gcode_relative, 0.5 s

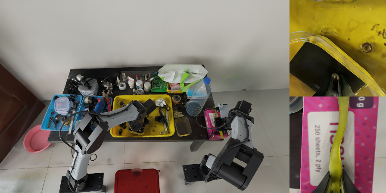R 220 -430 82, 37 0 -93, -1 -100 -1, 12. L 268 11 26, 9 7 -99, 41 -91 -2, 9. Camera -113 -20 925, 55 -2 -84, -8 -100 -3

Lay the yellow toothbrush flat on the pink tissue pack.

T1 G91 G1 X0.9 Y-0.5 Z1.1 A-0.1 B-0.2 C0.0 S29.9
T2 G91 G1 X-0.2 Y-0.6 Z-0.1 A0.0 B0.2 C0.2 S21.1
